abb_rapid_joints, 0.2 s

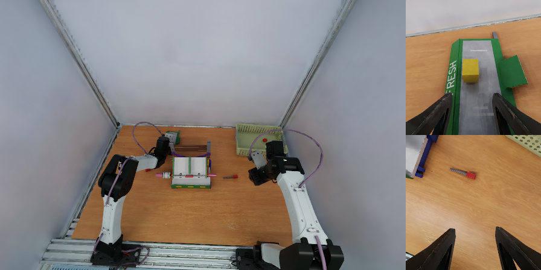R joints -1 78 75 -69 -9 -26, 289 -287 199, 30 15 -94, 43 -90 -1, 45. L joints -17 129 77 18 -16 -1, 569 174 37, 84 2 -54, -7 -99 -15, 46. Camera -51 -64 895, 63 2 -77, 3 -100 0
T_ROB_R: MoveAbsJ [-1.3,77.8,74.6,-68.7,-8.7,-25.7], vmax, fine, tool0;
T_ROB_R: g_MoveTo 45.2;
T_ROB_L: MoveAbsJ [-17.4,129.4,77.0,18.2,-15.9,-0.7], vmax, fine, tool0;
T_ROB_L: g_MoveTo 45.9;

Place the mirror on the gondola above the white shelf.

T_ROB_R: g_MoveTo 46.1;
T_ROB_L: MoveAbsJ [-17.5,130.2,78.6,20.3,-17.9,-1.4], vmax, fine, tool0;
T_ROB_L: g_MoveTo 45.7;
